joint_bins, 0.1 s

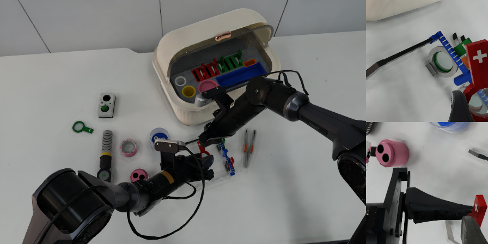R joints 24 110 -74 33 54 -26, 317 -55 136, -9 50 -86, 50 -73 -48, 24. L joints -48 118 -38 9 -48 -44, 281 -41 95, 50 -72 -47, -41 -68 61, 38. Camera 9 43 896, 43 -5 -90, -11 -99 0

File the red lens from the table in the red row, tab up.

129 129 128 129 126 128 58 128 128 128 128 128 128 86
